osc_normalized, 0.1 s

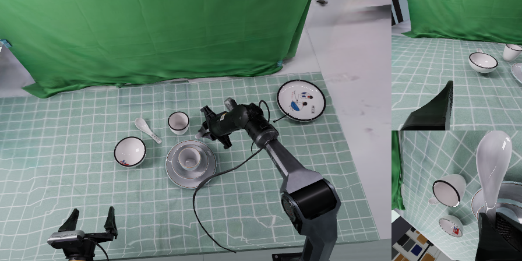R 419 -44 127, 20 50 -84, -74 -49 -46, 13. L 177 286 141, 96 -4 -28, -1 -100 9, 99. Camera 46 -15 936, 42 0 -91, -5 -100 -2

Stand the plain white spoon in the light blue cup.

[-0.065, 0.067, 0.088, 0.184, 0.153, -0.091, 1.00, 0.000, 0.000, 0.000, 0.000, 0.000, 0.000, -1.00]
